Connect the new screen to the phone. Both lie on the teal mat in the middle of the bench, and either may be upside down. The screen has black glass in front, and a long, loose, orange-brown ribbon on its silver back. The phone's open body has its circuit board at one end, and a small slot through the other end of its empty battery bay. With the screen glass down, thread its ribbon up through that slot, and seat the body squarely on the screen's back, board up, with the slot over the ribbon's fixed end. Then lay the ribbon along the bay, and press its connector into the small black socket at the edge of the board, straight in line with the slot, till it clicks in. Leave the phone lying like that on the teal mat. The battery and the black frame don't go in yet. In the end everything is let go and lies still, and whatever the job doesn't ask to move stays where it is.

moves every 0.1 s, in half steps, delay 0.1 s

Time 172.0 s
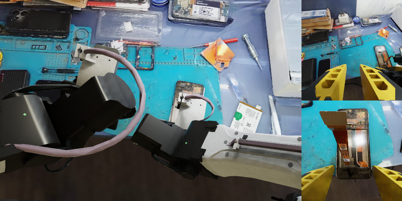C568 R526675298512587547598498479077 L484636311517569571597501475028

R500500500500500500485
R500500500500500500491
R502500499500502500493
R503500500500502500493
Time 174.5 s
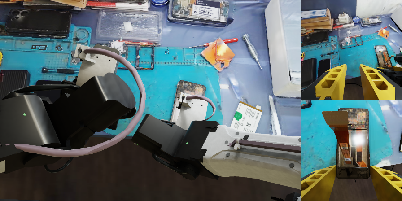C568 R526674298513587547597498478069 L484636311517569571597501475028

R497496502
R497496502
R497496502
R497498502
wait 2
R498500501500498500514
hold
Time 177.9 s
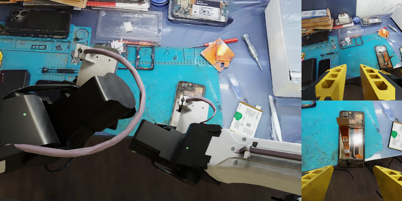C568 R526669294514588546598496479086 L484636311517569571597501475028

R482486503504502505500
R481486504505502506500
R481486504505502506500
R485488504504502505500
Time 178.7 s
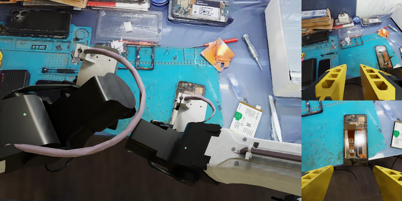C568 R524667294512587547597499477086 L484636311517569571597501475028

hold
hold
hold
R501502502500498500460
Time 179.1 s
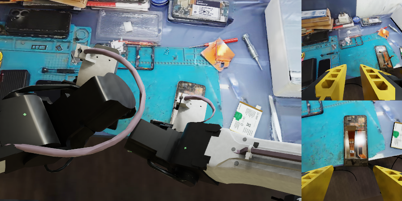C568 R524667295512587548597499477086 L484636311517569571597501475028

R498502501500498500460
R500502500499498498460
R501502502499498498460
R498502501500498500464
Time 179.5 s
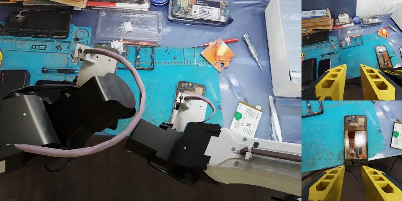C568 R524667295512587548597499477015 L484636311517569571597501475028

R498504501499498498485
R501504502
R500504503
R500504510497498500500
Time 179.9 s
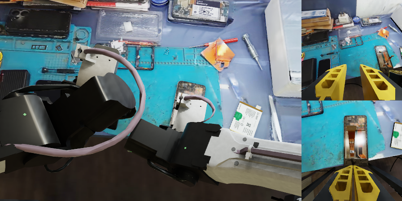C568 R524667295512587548598499478000 L484636311517569571597501475028

R502504516496498501500
R503508528491498502500
R505510536485498504500
R504516542476498505500
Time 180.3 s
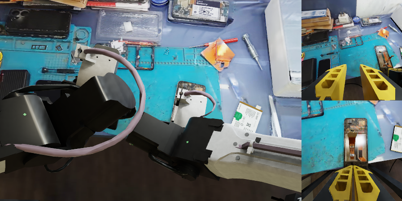C568 R525667299512588546598498478000 L484636311517569571597501475028

R505522544469496506500
R503528543464494509500
R499532538460492510500
R498528534458492511500
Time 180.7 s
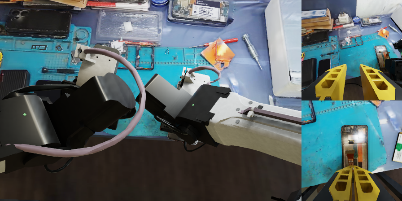C568 R527669308511593534597497476000 L484636311517569571597501475028

R496524528461492512500
R495518514471492512500
R493514510476494511500
R494510509477496510500
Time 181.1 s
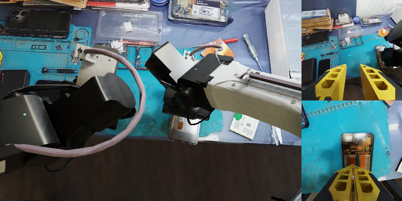C568 R527671313507598521598497479000 L484636311517569571597501475028

R496510515480498510500
R499510508484498509500
R498510504485498506500
R498508504485498506500
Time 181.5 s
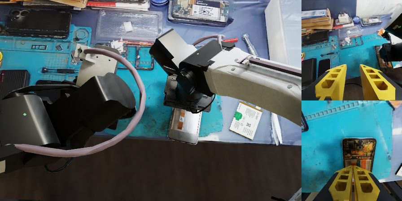C568 R527671316506599515598498480000 L484636311517569571597501475028

R498508511485500506500
R500508513486500508500
R499510508488500507500
R497510500489500506500
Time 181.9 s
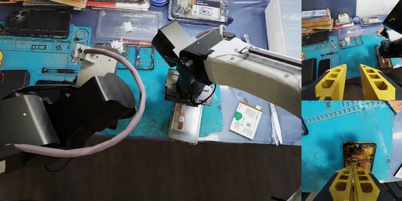C568 R528671319505599511598498480000 L484636311517569571597501475028

R496508495491500504500
R496508495492500506500
R496508495494502505500
R496508495494502505500
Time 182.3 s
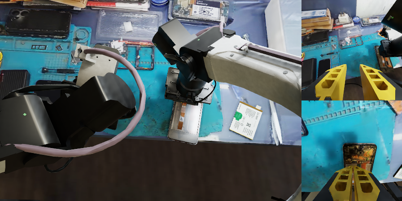C568 R528671318504599510598498480000 L484636311517569571597501475028

R499508496495502504500
R499504498
hold
hold
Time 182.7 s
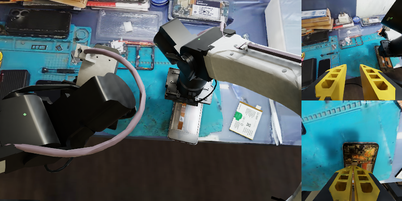C568 R527672318503600507598499480000 L484636311517569571597501475028

hold
hold
R503494500500500500540
R503486500502500499540
R507484502509500498540
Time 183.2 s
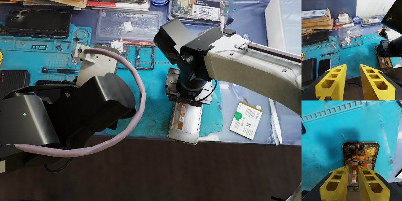C568 R528672318503600506598498480039 L484636311517569571597501475028

R509484506516500498540
R515486504520500497540
R522486503524500495521
R526486501524500492506
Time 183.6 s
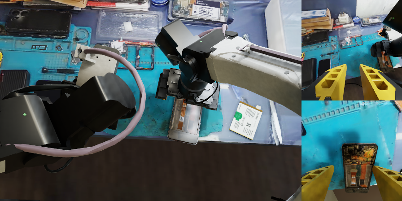C568 R528672319502599512598500479088 L484636311517569571597501475028

R526486501521500492500
R520488500517500492500
R513488498514500495500
R509494498512500496500
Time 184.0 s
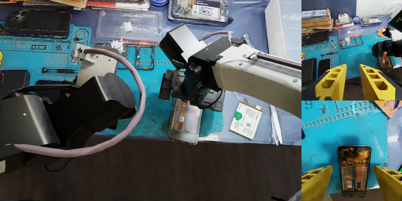C568 R531672319505598518598499479089 L484636311517569571597501475028

R508500497509500496500
R508498497508500497500
R506504495508498497500
R506508495506498495500
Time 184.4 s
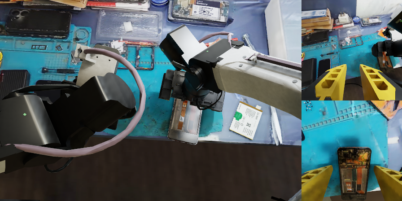C568 R531673320504598520598500479089 L484636311517569571597501475028

R510512493504498495500
R510512493504500495500
R511512492504500495500
R510510490502500493500
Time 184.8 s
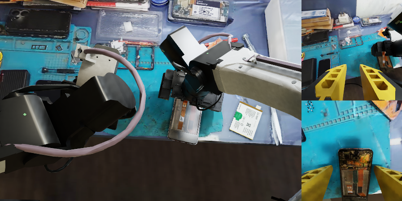C568 R530674320503598521598501479089 L484636311517569571597501475028

R510508490502500493500
R511508492502498493500
R510508490502498493500
R507504492
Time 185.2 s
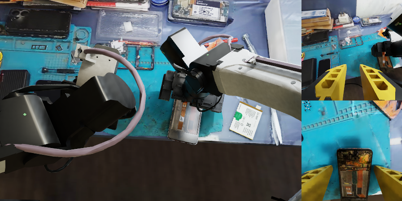C568 R532675320505598521598500479089 L484636311517569571597501475028

R502500496
hold
hold
hold
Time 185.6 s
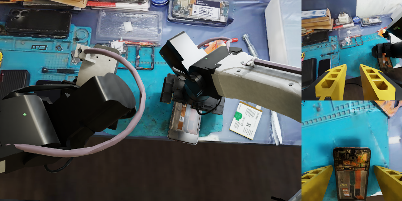C568 R532675319507597521598498479089 L484636311517569571597501475028

hold
R497496502
R496496505
R495494506
R493494510
R493494510
R493494510
R493494510
R493494510
R493494510
R495496506
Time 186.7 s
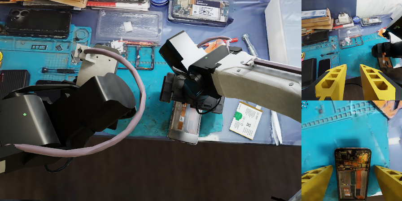C568 R531674320506597523598499479089 L484636311517569571597501475028

hold
R502504499
R500506497
R500504497
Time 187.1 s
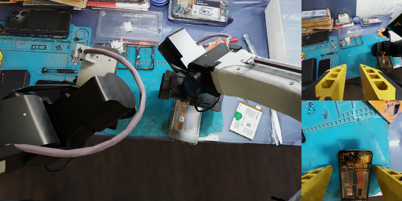C568 R531674321505597523598499479089 L484636311517569571597501475028

hold
hold
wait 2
R500500500498500501484
R500500500498500501484
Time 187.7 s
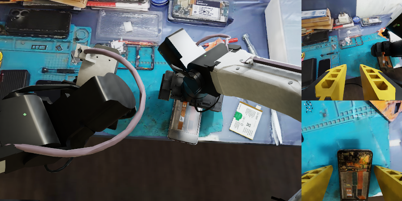C568 R531674321506597523598499479081 L484636311517569571597501475028

R500500500500500500492
hold
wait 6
R500500500500500500495
R500500500500500500495
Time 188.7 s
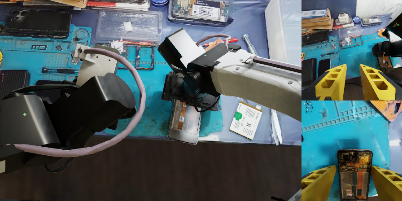C568 R531674321506597522598499480071 L484636311517569571597501475028

hold
hold
hold
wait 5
R500500500500502500519
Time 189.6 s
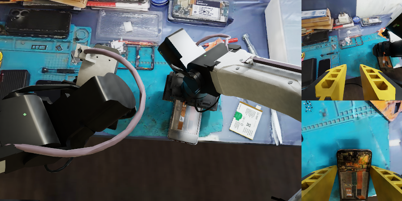C568 R531674321506597522598499480069 L484636311517569571597501475028

R500500500500500500519
R500500500500500500509
hold
hold
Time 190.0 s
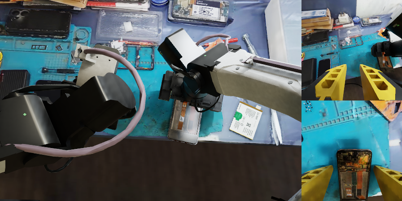C568 R531674321506597522598499480087 L484636311517569571597501475028

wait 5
R500498500
R500494500
R499486498
R497476500
R490464490
R484454482
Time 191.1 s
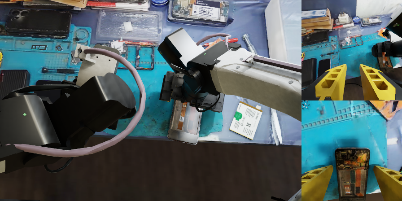C568 R532673319508598519598496480087 L484636311517569571597501475028

R480452477505502506500
R480454483507504510500
R482462489507504510500
R483468488506504508500
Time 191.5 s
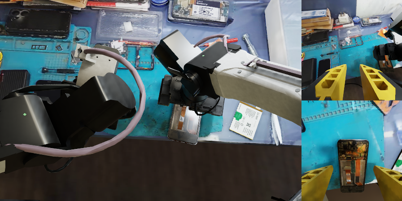C568 R530670315508598519598496480087 L484636311517569571597501475028

R485470486505502506500
R485470486505502506500
R486470488505502506500
R486472491506502508500
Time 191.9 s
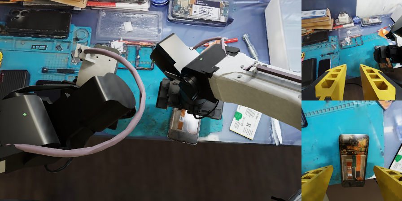C568 R529668312509598518598495481087 L484636311517569571597501475028

R488474497506502508500
R490476500506502508500
R493478500506502508500
R493478500505502506500
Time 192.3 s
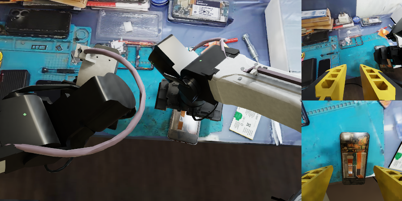C568 R528668312508598518598496480087 L484636311517569571597501475028

R493478500505502506500
R493484500504502505500
R494492499
R497496500
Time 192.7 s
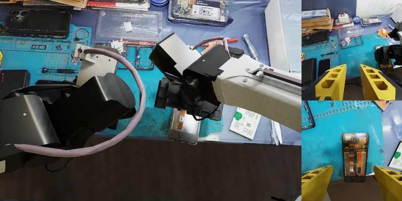C568 R528665312506598520598498479087 L484636311517569571597501475028

hold
hold
hold
hold
R498500501500500500460
